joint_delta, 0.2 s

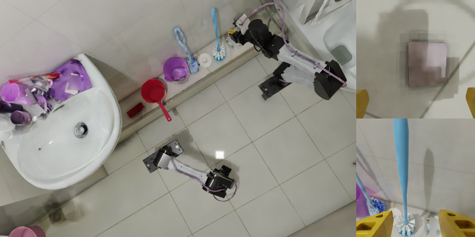R joints 14 52 28 -6 0 0, 304 -274 423, 84 21 -49, 25 -97 0, 44. L joints -148 193 90 29 2 -1, -298 174 -166, -25 -11 -96, -52 85 4, 93. Camera -105 62 1665, 16 8 -98, -53 -83 -16

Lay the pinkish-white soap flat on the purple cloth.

R500500500500500500501 L490530541445511492501
